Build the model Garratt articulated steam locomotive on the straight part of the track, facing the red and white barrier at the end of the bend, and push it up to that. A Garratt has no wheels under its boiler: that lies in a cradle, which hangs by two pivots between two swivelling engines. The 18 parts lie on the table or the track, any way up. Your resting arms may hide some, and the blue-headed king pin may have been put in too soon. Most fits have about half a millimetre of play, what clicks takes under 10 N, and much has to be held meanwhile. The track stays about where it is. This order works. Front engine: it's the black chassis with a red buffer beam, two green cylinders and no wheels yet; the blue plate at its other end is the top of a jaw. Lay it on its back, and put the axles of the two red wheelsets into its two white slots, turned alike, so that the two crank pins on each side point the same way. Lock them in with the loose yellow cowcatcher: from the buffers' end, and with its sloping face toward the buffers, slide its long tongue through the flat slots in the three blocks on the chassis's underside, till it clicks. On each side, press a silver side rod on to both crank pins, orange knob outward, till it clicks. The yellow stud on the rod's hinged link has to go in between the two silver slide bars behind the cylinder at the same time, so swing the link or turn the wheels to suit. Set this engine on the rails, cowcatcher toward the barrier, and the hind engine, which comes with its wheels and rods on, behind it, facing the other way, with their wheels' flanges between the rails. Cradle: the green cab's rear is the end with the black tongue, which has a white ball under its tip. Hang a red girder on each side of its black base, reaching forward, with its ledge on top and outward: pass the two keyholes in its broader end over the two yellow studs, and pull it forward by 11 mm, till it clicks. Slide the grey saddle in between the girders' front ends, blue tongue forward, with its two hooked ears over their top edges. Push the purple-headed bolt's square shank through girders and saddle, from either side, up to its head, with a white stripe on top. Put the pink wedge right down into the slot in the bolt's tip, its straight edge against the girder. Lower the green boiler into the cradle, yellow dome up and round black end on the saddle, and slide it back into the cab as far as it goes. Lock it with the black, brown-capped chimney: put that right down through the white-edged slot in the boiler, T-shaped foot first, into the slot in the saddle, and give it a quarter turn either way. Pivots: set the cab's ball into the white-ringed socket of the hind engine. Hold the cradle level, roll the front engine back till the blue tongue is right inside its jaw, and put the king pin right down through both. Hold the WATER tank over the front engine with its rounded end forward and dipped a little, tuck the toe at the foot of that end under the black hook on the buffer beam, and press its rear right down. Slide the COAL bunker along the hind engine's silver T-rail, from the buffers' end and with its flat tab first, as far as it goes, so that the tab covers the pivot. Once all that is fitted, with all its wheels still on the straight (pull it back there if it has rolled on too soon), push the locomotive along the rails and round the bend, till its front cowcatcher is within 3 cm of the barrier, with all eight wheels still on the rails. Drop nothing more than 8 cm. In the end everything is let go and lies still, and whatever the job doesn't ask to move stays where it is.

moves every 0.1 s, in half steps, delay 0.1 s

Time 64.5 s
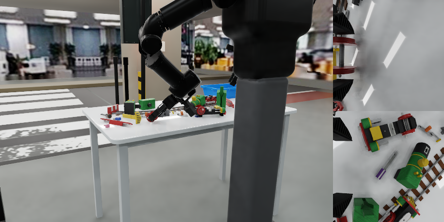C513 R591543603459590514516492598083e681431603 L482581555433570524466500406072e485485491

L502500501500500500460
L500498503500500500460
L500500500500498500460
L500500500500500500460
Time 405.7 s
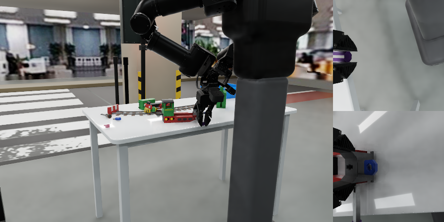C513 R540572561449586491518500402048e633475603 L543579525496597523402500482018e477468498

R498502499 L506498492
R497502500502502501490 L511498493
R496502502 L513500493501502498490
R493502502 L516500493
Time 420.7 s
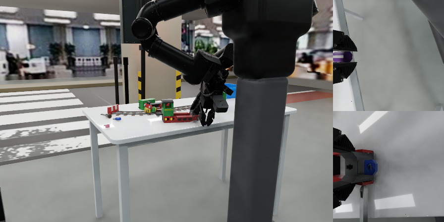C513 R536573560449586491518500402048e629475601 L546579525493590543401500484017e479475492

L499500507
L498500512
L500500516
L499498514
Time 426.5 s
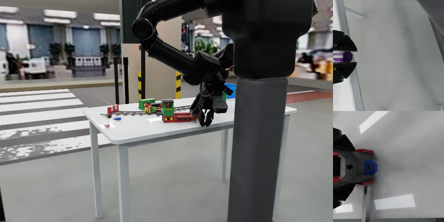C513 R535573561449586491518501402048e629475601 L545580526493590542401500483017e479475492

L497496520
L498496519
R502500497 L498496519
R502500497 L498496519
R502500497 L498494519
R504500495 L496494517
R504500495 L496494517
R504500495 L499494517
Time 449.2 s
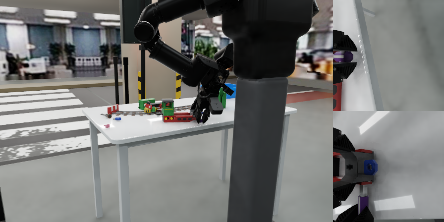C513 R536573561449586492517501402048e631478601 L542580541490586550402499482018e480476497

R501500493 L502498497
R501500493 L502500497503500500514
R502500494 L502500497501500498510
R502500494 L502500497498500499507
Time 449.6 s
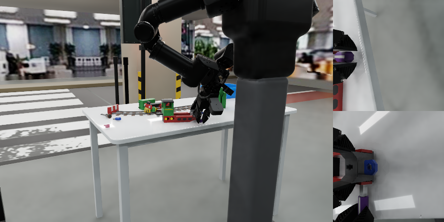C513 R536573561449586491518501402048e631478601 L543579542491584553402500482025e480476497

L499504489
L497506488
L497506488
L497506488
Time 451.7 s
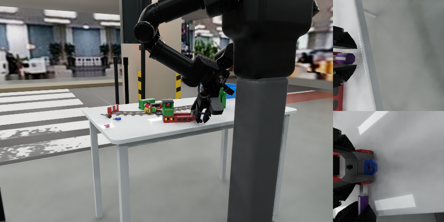C513 R537573560449586492516500401048e631478600 L543579541490585551402499482026e480476497

L499500492
L499498482
L499498476
L499498476
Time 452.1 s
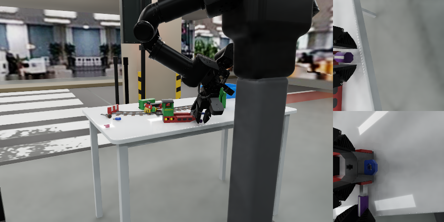C513 R537573560449586492516500401048e631478600 L543579538490585551402499483026e480476496

L498500486500500500474
L501502496500500500474
L500500503502500501482
hold
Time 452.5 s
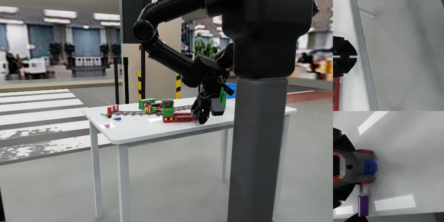C513 R537573560449586492516500401048e631478600 L542579536490585551402499483000e480476494

hold
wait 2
L499500507
L498500512
L497498513
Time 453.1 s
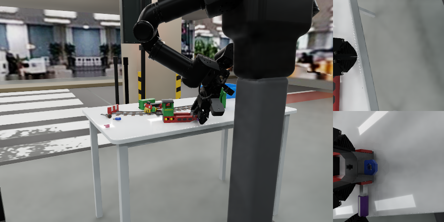C513 R537573560449586492516500401048e631478600 L543579536490585551402499482000e480476494

L497498516
L496498517
L497498520
L495498519
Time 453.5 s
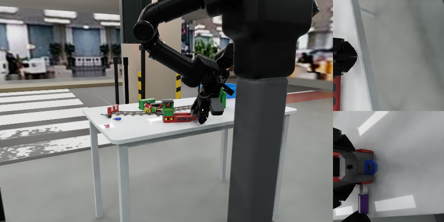C513 R536573561449586492516501401048e631478600 L542579538490585551402499483000e480476495

L495496519
L496498517
L497498520
L497498520
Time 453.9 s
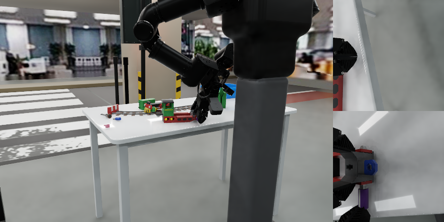C513 R536573561449586492516501401048e631478600 L542579541490585551402499482000e480476497

L496498517
L497496513
L497496510
L498498509
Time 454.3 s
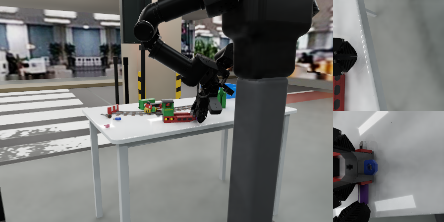C513 R536573561449586492516501401048e631478600 L542580542490585551402499483000e480475498

L498496509
L497496507
L498496506
L498498506
L498498506
L498498506
L498498506
L499498504
L499498504
L499498504
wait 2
L500498490
L503500477
R502500497 L509484463500500500540
L512468450496500499540
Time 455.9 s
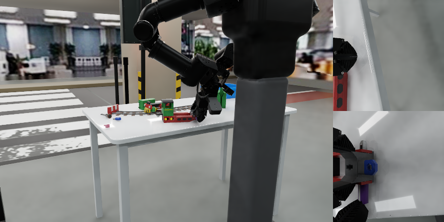C513 R536573561449586492516501401048e631478600 L541578542489584554402499482003e480475496

L512466450494500498540
L511470458496502499526
L509488466494502501514
L507502475493502499506
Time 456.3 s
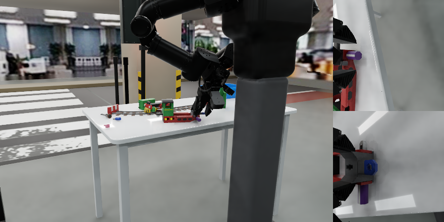C513 R537573560449586492516500401048e631478600 L542570537489583554402499482045e478472492

L505506481494502498500
L507506482
L506506479
L506506479
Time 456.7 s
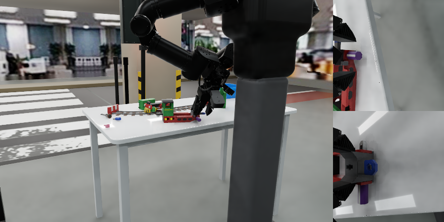C513 R537573560449586492516500401048e631478600 L542570537490584554402499482049e477472492

L505506484
L503504490
L502502494
hold
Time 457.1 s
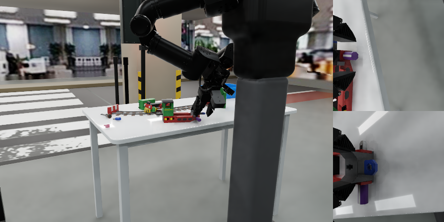C513 R537573560449586492516500401048e631478600 L543571535490585552402499483049e477472492

hold
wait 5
R500500500500500500514
R500500500500500500509
R500500500500500500507
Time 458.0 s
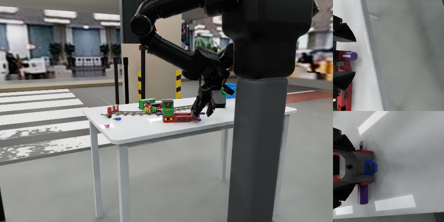C513 R537573560449586492516500401051e631478600 L543571535490585552402499483049e477472492

hold
hold
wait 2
R514474501
R527448504
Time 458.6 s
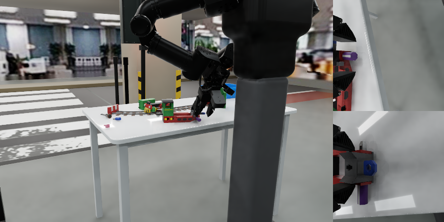C513 R538572560450586492516500401055e632478601 L543571535490585552402499483049e477472492

R529438508
R526440506
R516466503
R503486500
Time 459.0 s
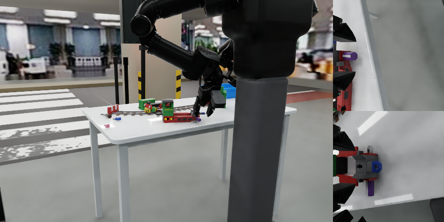C513 R543562561450586492515500401055e638473604 L543571535490585552402499483049e477472492

hold
hold
hold
R540498527500516500505
R578496552500534497505
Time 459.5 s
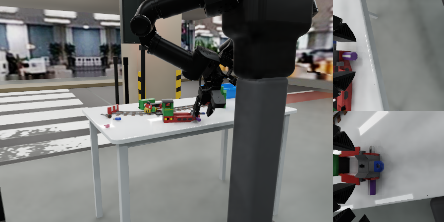C513 R545561562449586494513501401055e641472605 L543571535490585552402499483049e477472492

R599498556498538496509
R592494548498538499507
R595496551498540499508
R595496548497538498505e594474485
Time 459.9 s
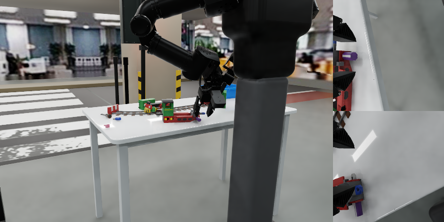C513 R564560575451587508485501401064e661471604 L543571535490585552402499483049e477472492

R595496551498538496500e589466482
R594496555500538497500
R596496553498538499500
R597498552500538497500
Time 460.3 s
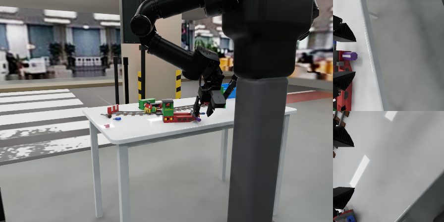C513 R586559589457588522455501411067e683464598 L543571535490585552402499483049e477472492

R597498552502540501500
R595496551502540504500
R595500548502538504500
R585498547501536506500
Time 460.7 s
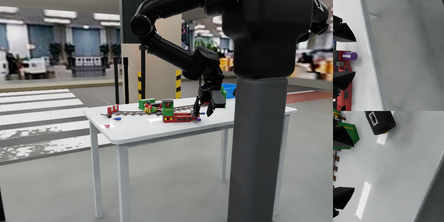C513 R603558600463586535433502426067e698459589 L543571535490585552402499483049e477472492

R568502537502534507500
R553504530504536508500
R536510516504536508500
R523512513504536508500
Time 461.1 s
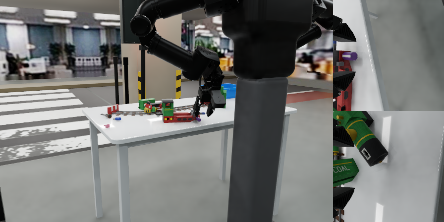C513 R617557609470583548414499449067e705456582 L543571535490585552402499483049e477472492

R511514506502532510500
R509512505505530509500
R512514504506530512500
R510516503506532515500
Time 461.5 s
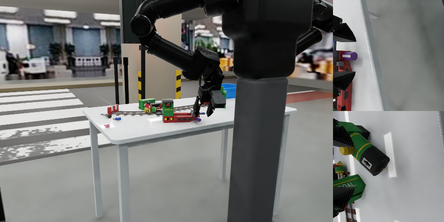C513 R618558612475578557406493468067e704460583 L543571535490585552402499483049e477472492

R512516507509536515500e470542515
R511516506509536517500e465550515
R512516507509534517500
R514518508509536517500
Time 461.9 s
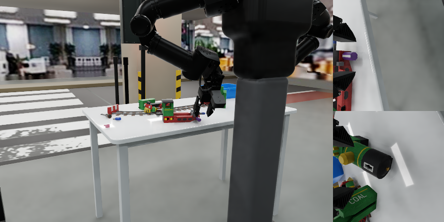C513 R620560614482571568402482492067e698469585 L543571535490585552402499483049e477472492

R512516507509534517500
R511514509510532516500
R510514510510530516500
R507514511509530517500
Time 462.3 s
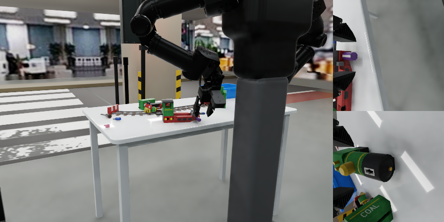C513 R623562617492563577407468517067e691481584 L543571535490585552402499483049e477472492

R506510505505518509500
R502506501
hold
hold
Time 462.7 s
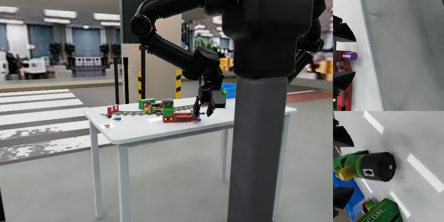C513 R624563618496561579410463523067e688486582 L543571535490585552402499483049e477472492

hold
R499516520
R498530534
R498520532
R497516526
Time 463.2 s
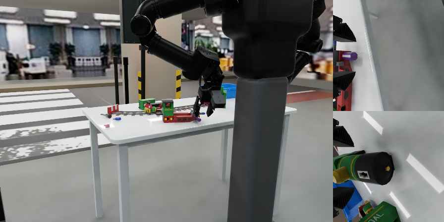C513 R624567622496561579410463524067e687486583 L543571535490585552402499483049e477472492

R497518523
R498512519
R496508517e505502494
R496508517e506502492
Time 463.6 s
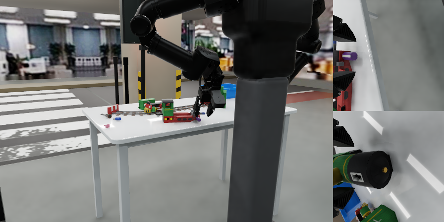C513 R623570626496561579410463523067e685487583 L543571535490585552402499483049e477472492

R502510514
R504506508
R499506507
R498508509
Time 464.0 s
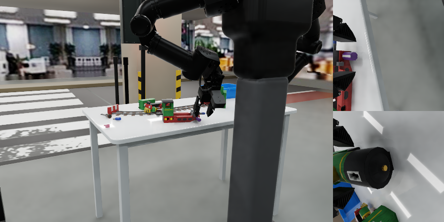C513 R623572628496561579410463524067e686487582 L543571535490585552402499483049e477472492

R498508512
R498506509
R498502506
R496500502
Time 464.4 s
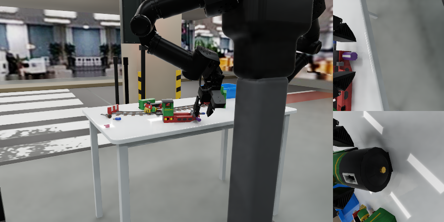C513 R623573630496561579410463524067e685487583 L543571535490585552402499483049e477472492

hold
hold
R499500502499498502460
R499500502499498502460
